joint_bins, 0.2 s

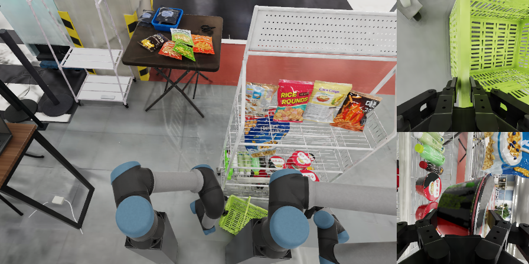R joints -280 -19 131 -157 -29 131, 305 -547 679, 92 18 -34, 33 7 94, 70. L joints -244 40 53 -198 -106 -43, 256 -135 189, -15 -35 -93, -36 -85 38, 17. Camera -165 48 1849, 56 2 -83, 6 -100 2

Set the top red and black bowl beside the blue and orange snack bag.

137 123 130 116 134 144 92 128 128 128 128 128 128 1
